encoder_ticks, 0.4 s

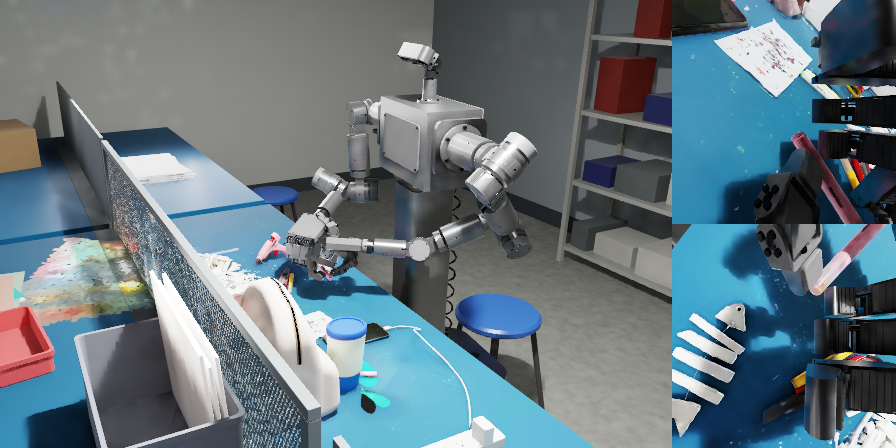R joints -94 91 -151 113 150 46 24, 342 -37 59, -24 8 -97, -96 -14 22, 6, tips -60 -79 125, -61 -98 122, -32 -95 98, -5 -90 65. L joints -47 -115 -67 98 -121 -27 4, 348 65 66, 19 8 -98, 98 -8 19, 7, tips -57 99 110, -56 114 113, -29 128 117, -11 105 32. Camera 904 1675 855, -32 -88 -34, -94 34 0
982,3085,325,3335,3759,2574,2319,6,-60,-79,125,-61,-98,122,-32,-95,98,-5,-90,65,1518,738,1282,3168,673,1737,2091,7,-57,99,110,-56,114,113,-29,128,117,-11,105,32

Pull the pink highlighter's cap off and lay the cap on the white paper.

976,3073,334,3348,3772,2570,2309,3,-60,-79,125,-61,-99,123,-32,-95,97,-5,-90,65,1519,737,1280,3169,674,1739,2092,7,-57,99,109,-57,114,113,-29,128,116,-11,105,32
